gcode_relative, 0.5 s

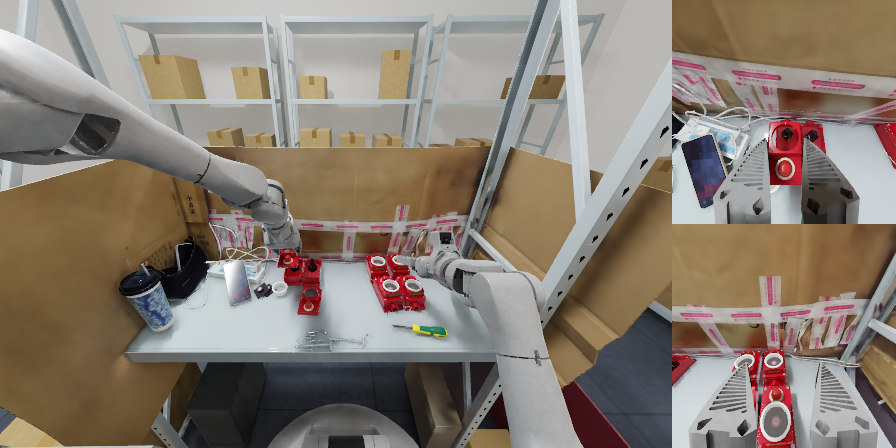R 500 -249 146, 87 0 -50, 0 -100 0, 119. L 551 194 136, 56 4 -83, 7 -100 -1, 60. Base. Camera -117 26 618, 88 0 -48, 0 -100 0

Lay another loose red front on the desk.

T2 G91 G1 X-3.7 Y-0.4 Z9.2 A-0.1 B-0.4 C0.1 S39.5
